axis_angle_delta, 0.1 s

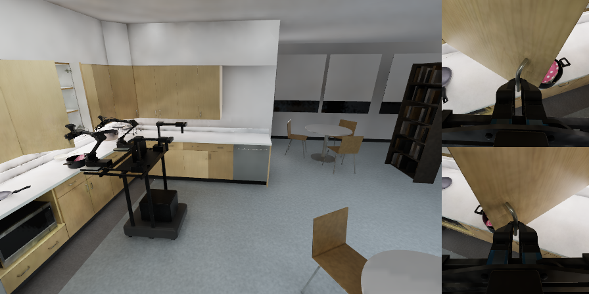R 277 -229 439, 82 26 -51, 31 -95 0, 8. L 291 203 437, 82 -28 -50, -32 -95 0, 7. Camera -1610 2239 1136, 10 -94 -33, -99 -11 0

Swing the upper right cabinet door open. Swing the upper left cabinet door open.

right position: -0.3 -1.7 -0.6; rotation: -0.16 0.54 -0.82 2.5; gripper: 0.0
left position: -0.2 1.5 -0.5; rotation: 0.19 0.52 0.83 1.9; gripper: 0.0
